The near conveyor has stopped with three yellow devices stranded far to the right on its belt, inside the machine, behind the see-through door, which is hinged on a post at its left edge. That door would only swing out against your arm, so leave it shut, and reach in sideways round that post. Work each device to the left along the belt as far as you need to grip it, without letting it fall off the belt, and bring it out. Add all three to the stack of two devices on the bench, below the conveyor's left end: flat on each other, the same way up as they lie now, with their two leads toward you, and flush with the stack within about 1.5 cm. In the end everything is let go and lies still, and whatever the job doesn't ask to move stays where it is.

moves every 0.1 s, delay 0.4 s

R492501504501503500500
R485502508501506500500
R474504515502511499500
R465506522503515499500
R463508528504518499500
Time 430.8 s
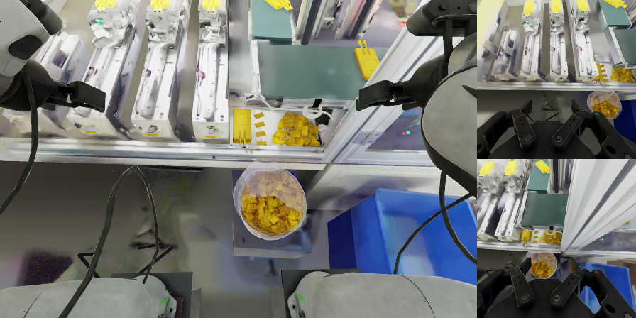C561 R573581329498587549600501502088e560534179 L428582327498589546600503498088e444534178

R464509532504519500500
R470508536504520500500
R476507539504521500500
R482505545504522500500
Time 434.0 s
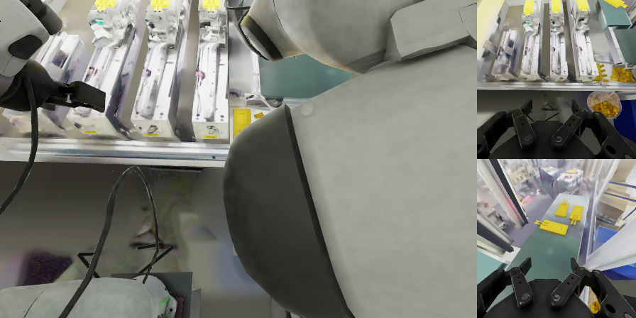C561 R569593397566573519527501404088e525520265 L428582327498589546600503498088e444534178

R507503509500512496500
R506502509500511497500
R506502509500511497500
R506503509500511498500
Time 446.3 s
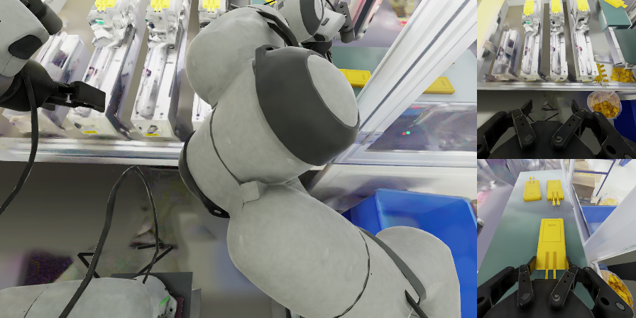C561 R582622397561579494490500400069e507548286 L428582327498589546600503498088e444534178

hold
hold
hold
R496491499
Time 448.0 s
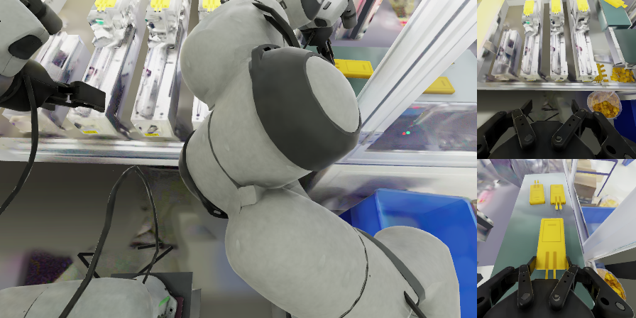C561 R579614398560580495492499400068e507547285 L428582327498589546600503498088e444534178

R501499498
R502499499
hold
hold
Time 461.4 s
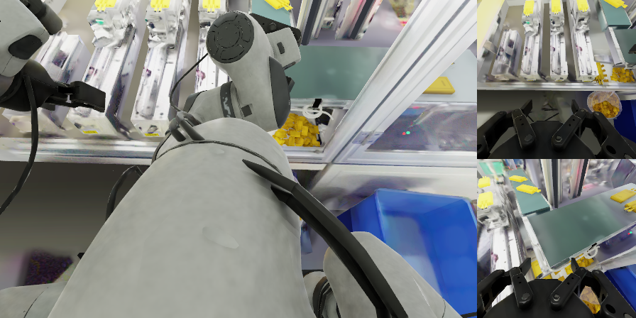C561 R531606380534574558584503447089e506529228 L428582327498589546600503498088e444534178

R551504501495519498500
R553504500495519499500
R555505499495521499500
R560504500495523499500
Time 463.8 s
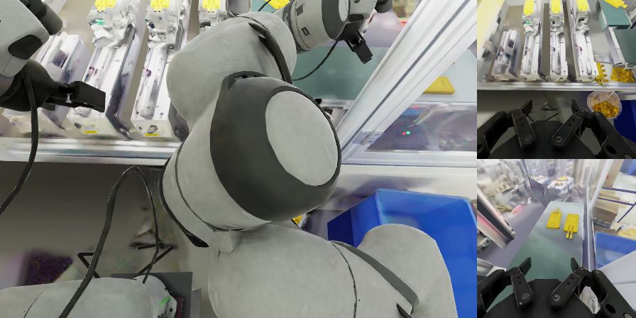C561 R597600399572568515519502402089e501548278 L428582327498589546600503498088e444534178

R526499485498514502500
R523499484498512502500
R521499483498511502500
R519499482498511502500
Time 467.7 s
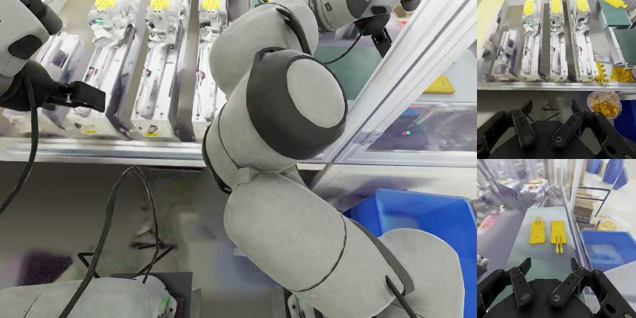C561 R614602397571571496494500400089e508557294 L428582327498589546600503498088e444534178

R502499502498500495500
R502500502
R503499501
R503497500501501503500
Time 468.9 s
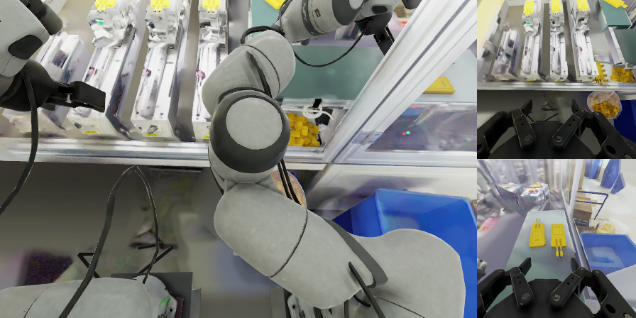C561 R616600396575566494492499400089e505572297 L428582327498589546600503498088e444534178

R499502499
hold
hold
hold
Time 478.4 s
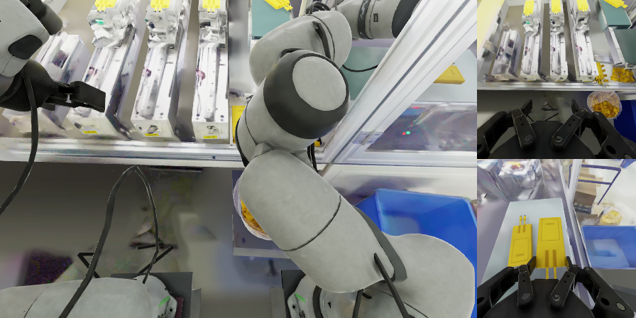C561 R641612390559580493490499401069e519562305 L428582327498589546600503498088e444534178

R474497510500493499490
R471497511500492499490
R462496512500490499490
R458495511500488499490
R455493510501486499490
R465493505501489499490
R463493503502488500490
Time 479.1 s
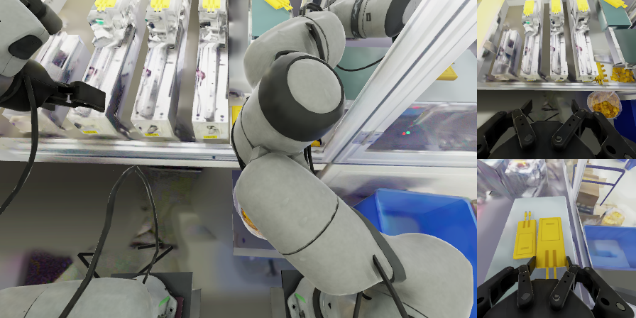C561 R634611393560580496496499400069e516562303 L428582327498589546600503498088e444534178

R462494502502486500490
R457494502503484501490
R463495501503486502490
R459496498503485503490
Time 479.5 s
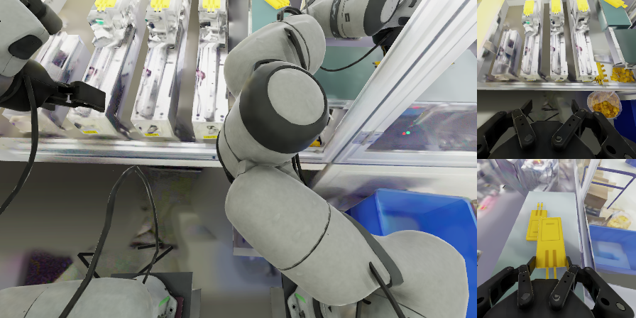C561 R620610398561579502509497400069e509562297 L428582327498589546600503498088e444534178

R457497497503484504490
R453498496504482504490
R463499496504486504490
R461500493503485504490
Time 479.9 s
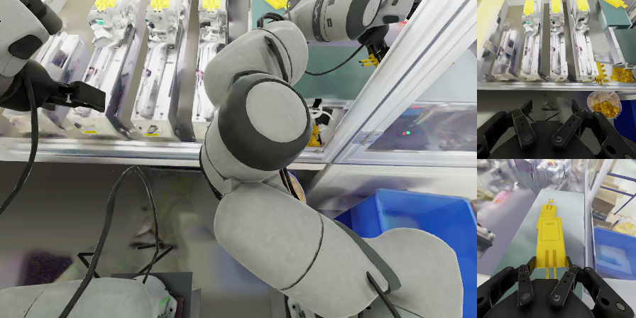C561 R610609399562578509520495402069e504561291 L428582327498589546600503498088e444534178

R460500491503483504490
R458500491503481505490
R453501488503480505490
R450501485502480505490
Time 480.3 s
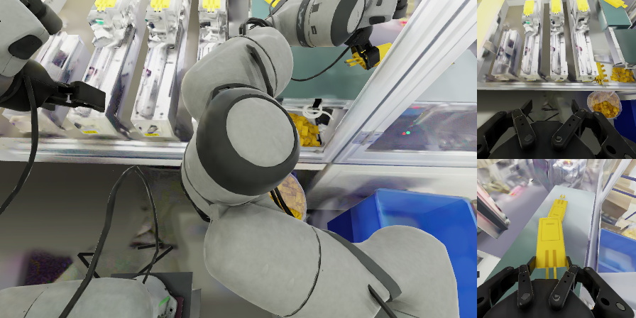C561 R598609400559579518534495406069e499558283 L428582327498589546600503498088e444534178

R450501484502480505490
R451502482502481505490
R452502480502481505490
R453502478502482505490
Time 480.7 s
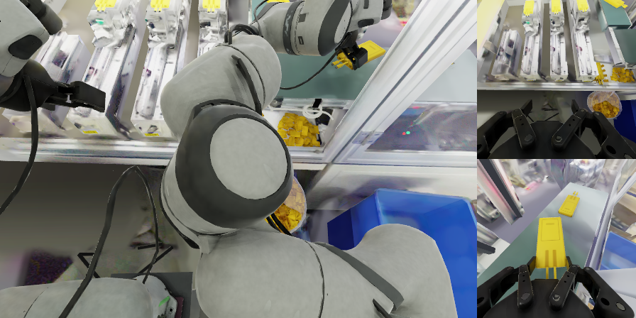C561 R583609398553580529553495415069e494555272 L428582327498589546600503498088e444534178

R465502480502486505490
R466502478502487504490
R466502476502487504490
R462503474502486504490
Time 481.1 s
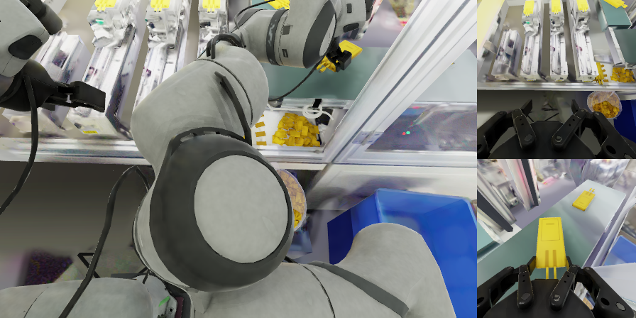C561 R570609395547581536566495425069e492551262 L428582327498589546600503498088e444534178

R468502477503488504490
R467503474503489504490
R467503471502489503490
R465503468502488503490
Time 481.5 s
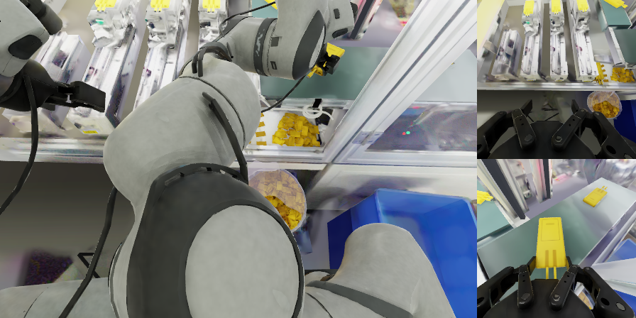C561 R559608390541582541575495434069e491548251 L428582327498589546600503498088e444534178

R472502473502490503490
R472502471502491503490
R472502469502492503490
R470502466502491503490
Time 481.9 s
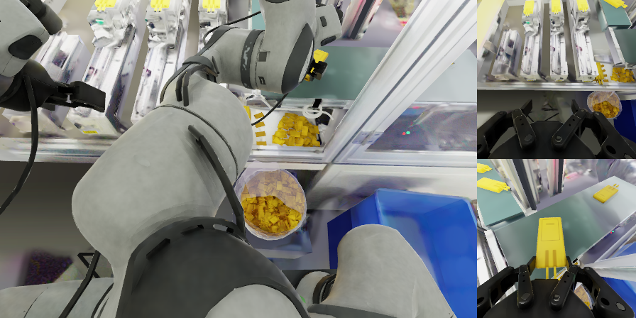C561 R548609383536582545582496442069e491546240 L428582327498589546600503498088e444534178

R476502470502493503490
R476502467502493502490
R476502465502493502490
R474501462502493502490
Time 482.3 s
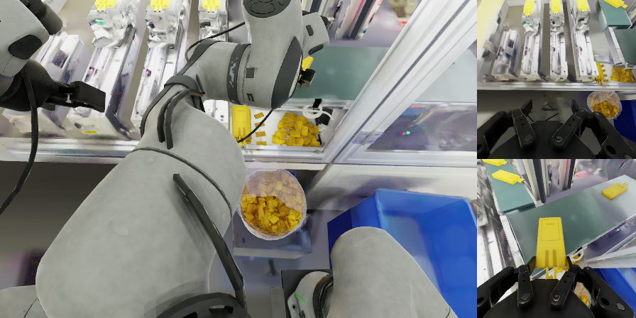C561 R536609375530583547587497451069e493545228 L428582327498589546600503498088e444534178

R480500467502495501490
R479500465502495501490
R479501463502496501490
R476501460502496501490
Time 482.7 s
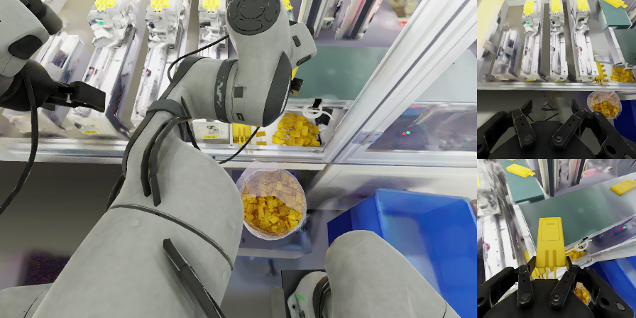C561 R527609367525583550591498458069e496545217 L428582327498589546600503498088e444534178

R481501465502497502490
R480502463502497502490
R480503462501497502490
R478505460500496503490
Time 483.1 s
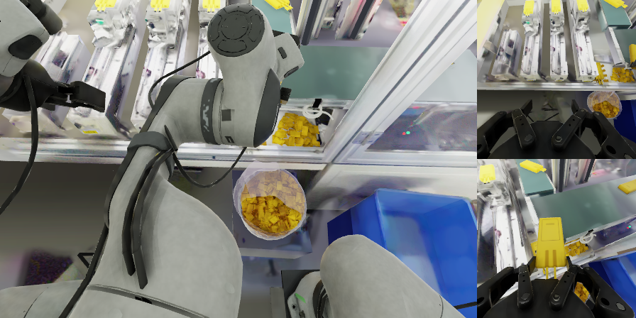C561 R519609360522583551593497464069e499547207 L428582327498589546600503498088e444534178

R483504466500498503490
R486511465498497503490
R488518464496497504490
R488525462494497504490
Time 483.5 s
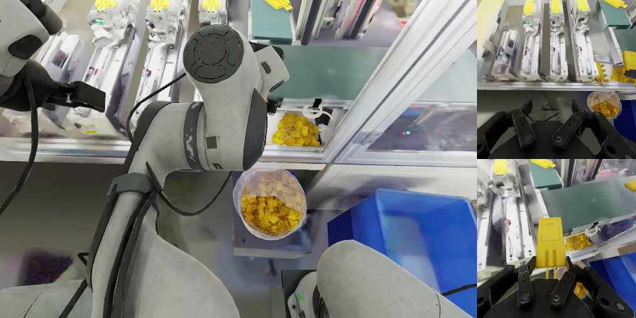C561 R510610350519583552595497470069e503550197 L428582327498589546600503498088e444534178

R492521469495498504490
R501530475493499505490
R509539481491499505490
R515549484488500505490
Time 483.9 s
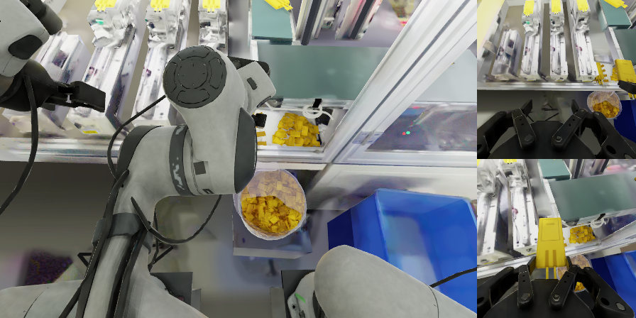C561 R504613341515586549597497475069e508552190 L428582327498589546600503498088e444534178

R514543487489499505490
R514543497490498505490
R514544506492498505490
R516548513494497504490
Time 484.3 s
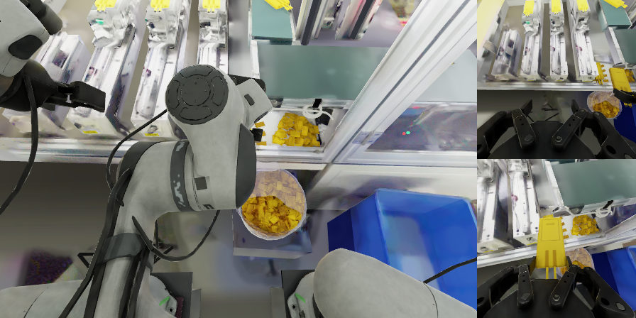C561 R504623335513590542597497477069e510550189 L428582327498589546600503498088e444534178

R514539512496498504490
R511536519500497503490
R506533526504496503490
R503528526506496502490
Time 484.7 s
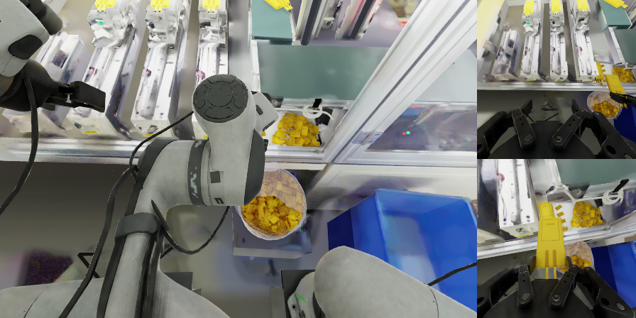C561 R508634335510593534598496480069e507545197 L428582327498589546600503498088e444534178

R503527532508495501490
R504525537511495501490
R503518529509496501490
R504516528509497501490
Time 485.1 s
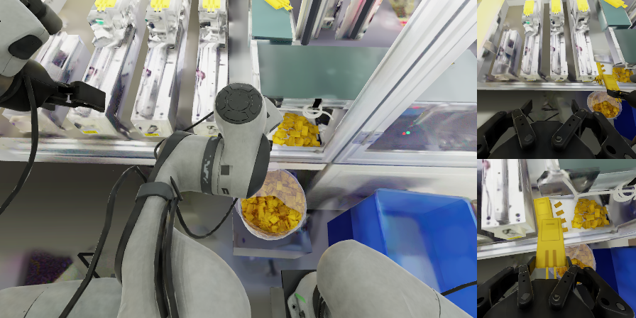C561 R510642341509593536599497483069e503542206 L428582327498589546600503498088e444534178

R503513528510497501490
R502511528511497501490e485510525
R503511527511497500490e484515522
R505510526511498499490
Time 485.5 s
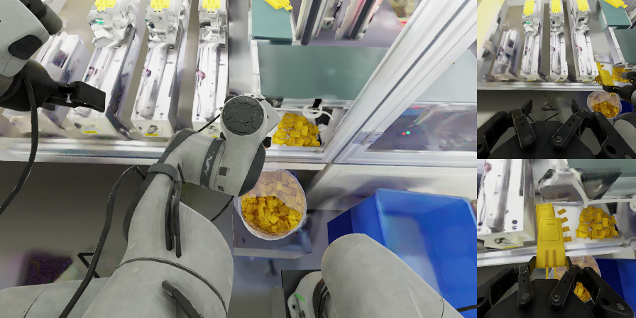C561 R511649350507590543599498488069e498543217 L428582327498589546600503498088e444534178

R507508526511498498490
R508508526511498497490
R509507525511499497490
R508508522510500497490
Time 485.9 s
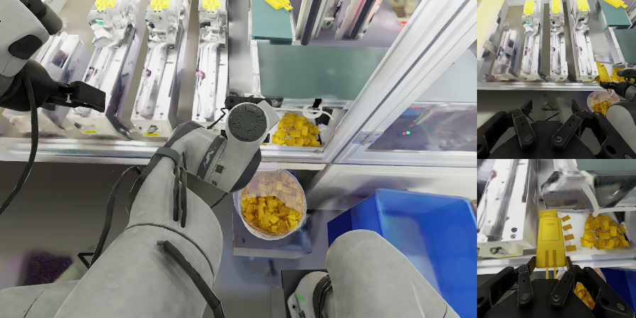C561 R510653359503586551600501493069e493546225 L428582327498589546600503498088e444534178

R507509517507501497490
R507507511506501497490e491517506 Le500500500
R506506509504501497490
R506505508504502498490
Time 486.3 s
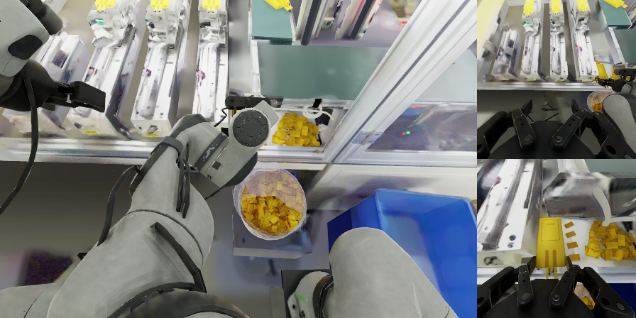C561 R509655364501583556600502495069e490550228 L428582327498589546600503498088e444534178

R506504508504502498490
R505505507504502498490
R505507506504502498490
R505506504503502499490e497505506 Le500500500
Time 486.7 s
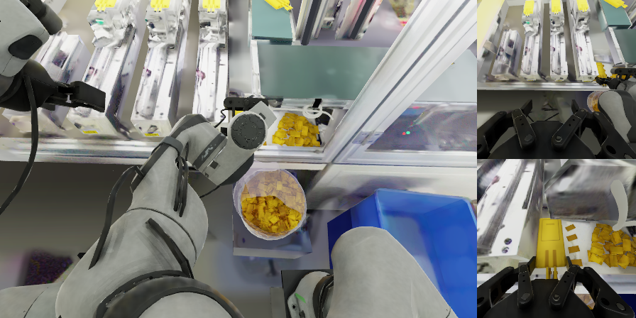C561 R509658367502582558600501496069e487555230 L428582327498589546600503498088e444534178

R505505504503502499490
R505504502503502499490
R505502501503502499490
R504502500503502499490
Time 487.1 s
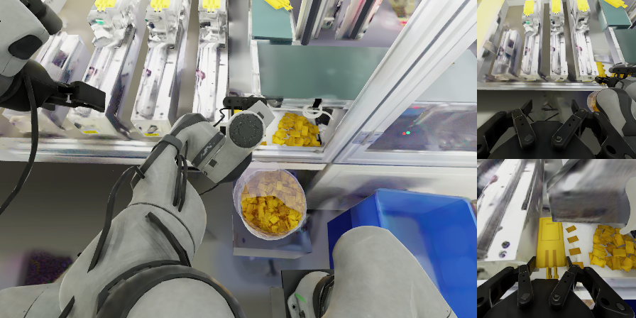C561 R508659369502581558600500496069e487556233 L428582327498589546600503498088e444534178

R504501499503502499490
R504501499503502499490
R504501499
R504501499
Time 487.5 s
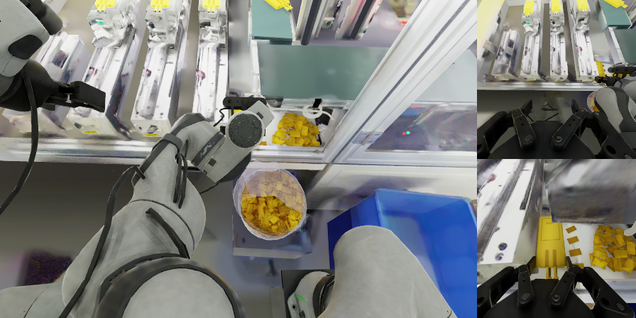C561 R508660370503581558600500496069e486556233 L428582327498589546600503498088e444534178

R504501499
R504501499
R504501499
R504501499
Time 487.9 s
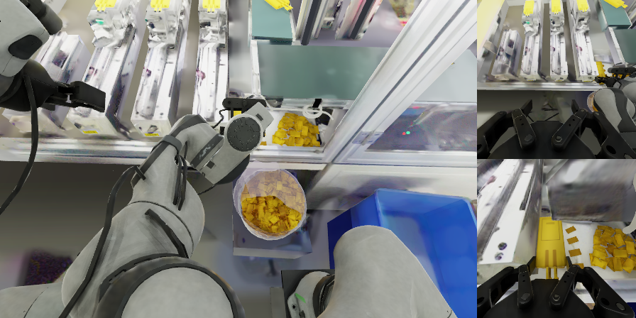C561 R508660370504580560600500495069e486557233 L428582327498589546600503498088e444534178

R503501499
R503501499
R502501498
R502501498
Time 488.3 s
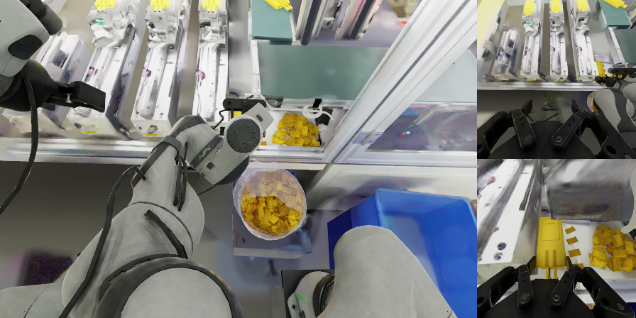C561 R509660370504579561600499494069e486557233 L428582327498589546600503498088e444534178

R502501498
R502501498
R501501498
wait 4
R500501499499500501514
R500501499499500501509
R500501499499500501509
R498500500
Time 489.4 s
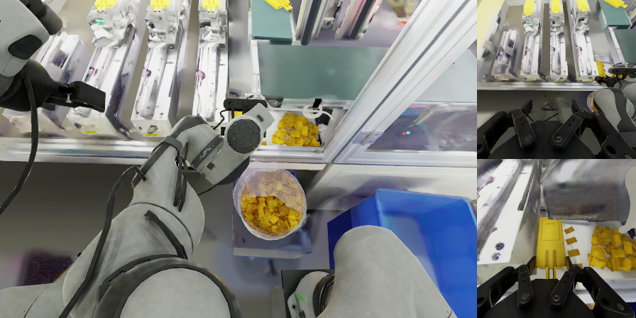C561 R509660370504579561600499494069e486557233 L428582327498589546600503498088e444534178

R494489495
R493480489
R493468480
R493459472
